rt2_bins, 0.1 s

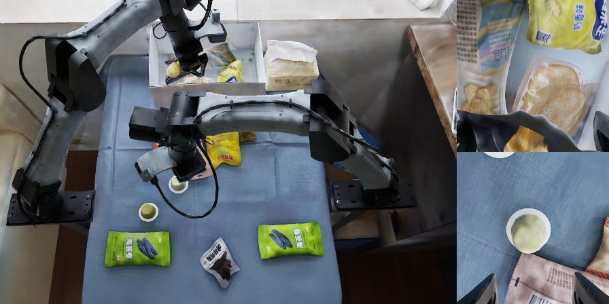R 60 72 76, -8 15 -99, 87 49 1, 55. L 351 34 100, -2 -23 -97, -95 -29 9, 85. Camera -225 -27 860, 38 -2 -92, -4 -100 0

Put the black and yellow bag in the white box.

0 128 127 128 127 128 127 116 128 128 128 129 128 129 41
